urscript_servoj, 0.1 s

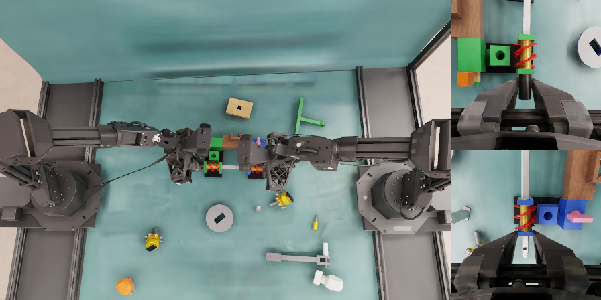R joints -12 5 33 4 39 -13, 75 -108 65, 1 22 -97, 100 -5 0, 21. L joints 21 5 38 -42 28 54, 82 85 54, -16 -48 -86, -98 2 18, 15. Camera -159 -6 1039, 28 2 -96, 1 -100 -1
servoj([-0.2154, 0.0883, 0.5678, 0.0736, 0.6832, -0.2237]) # right
rq_move(179) # right
servoj([0.3702, 0.0957, 0.6592, -0.7269, 0.4915, 0.9418]) # left
rq_move(201) # left

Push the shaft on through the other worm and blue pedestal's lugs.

servoj([-0.2143, 0.0940, 0.5612, 0.0735, 0.6846, -0.2227]) # right
rq_move(118) # right
servoj([0.3716, 0.0959, 0.6627, -0.7278, 0.4866, 0.9502]) # left
rq_move(255) # left
